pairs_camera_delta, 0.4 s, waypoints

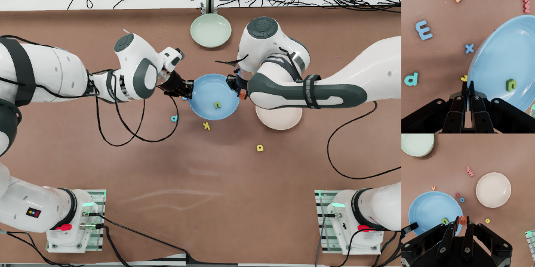R 152 -141 925, 3 28 96, 92 36 -13, 25. L -45 -146 991, 48 29 83, 88 -15 -45, 6. Camera 1044, -2 -33 -94

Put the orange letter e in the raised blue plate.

R: position x=-73 y=-35 z=+34 rotation rx=-2.7 ry=-1.1 rz=-1.5 grip=-25 | L: rotation rx=-0.1 ry=+0.0 rz=+0.0 grip=-5
